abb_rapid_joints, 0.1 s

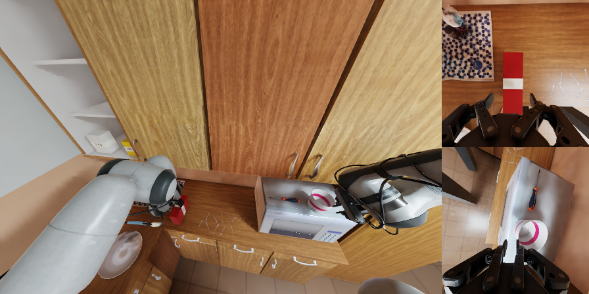R joints -79 12 45 -150 31 173 -160, 414 -572 450, 34 2 -94, 94 6 34, 26. L joints -13 69 13 -98 -62 165 61, 594 367 158, 13 -3 -99, -16 -99 0, 89. Camera 71 -9 1068, 82 3 -57, 2 -100 -2
T_ROB_R: MoveAbsJ [-79.0,12.3,45.3,-150.1,30.7,173.1,-160.1], vmax, fine, tool0;
T_ROB_R: g_MoveTo 26.1;
T_ROB_L: MoveAbsJ [-12.6,68.5,13.5,-97.6,-62.0,165.3,60.6], vmax, fine, tool0;
T_ROB_L: g_MoveTo 89.2;

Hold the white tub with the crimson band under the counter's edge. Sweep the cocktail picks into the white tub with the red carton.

T_ROB_R: MoveAbsJ [-72.4,15.9,39.1,-147.6,25.2,174.9,-155.0], vmax, fine, tool0;
T_ROB_R: g_MoveTo 25.6;
T_ROB_L: MoveAbsJ [-14.5,74.7,16.4,-90.2,-59.0,161.5,54.6], vmax, fine, tool0;
T_ROB_L: g_MoveTo 81.8;
